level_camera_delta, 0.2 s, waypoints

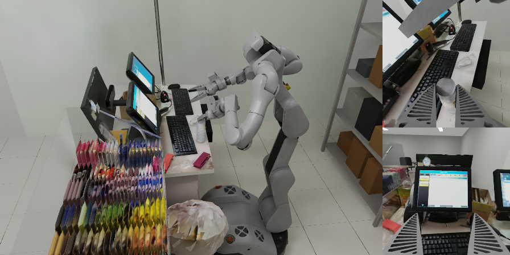R -3 1055 1904, -92 37 -9, -11 -3 99, 119. L 72 1173 1810, -47 68 56, 86 20 48, 46. Camera 1351, 0 56 83, 100 0 0

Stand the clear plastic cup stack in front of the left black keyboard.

L504502500500501499496
